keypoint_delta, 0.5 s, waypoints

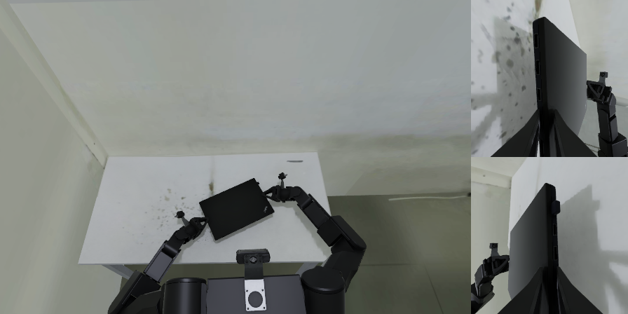R 129 1246 608, -87 44 20, 48 86 17, 15. L -157 1253 479, 63 42 66, 41 -89 18, 15. Camera 1322, -1 83 56, 100 1 0

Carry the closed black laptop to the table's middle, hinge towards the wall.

R396495473512496542496471535 L401493599529501461541475472
